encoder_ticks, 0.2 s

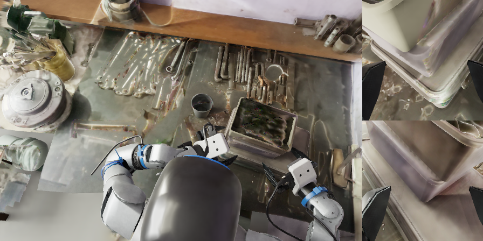R joints 11 -38 -25 -33 24 26 53, 253 -184 108, 71 61 -35, 70 -68 23, 82. L joints -42 37 -40 -46 -62 61 35, 258 -44 105, 65 -67 -36, -76 -61 -24, 82. Camera -10 17 740, 42 12 -90, 29 -96 0
2168,1613,1762,1671,2322,2344,2647,82,1573,2468,1596,1522,1343,2740,2449,82

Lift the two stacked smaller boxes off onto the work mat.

2168,1613,1762,1671,2322,2344,2647,82,1570,2467,1600,1517,1344,2740,2449,82
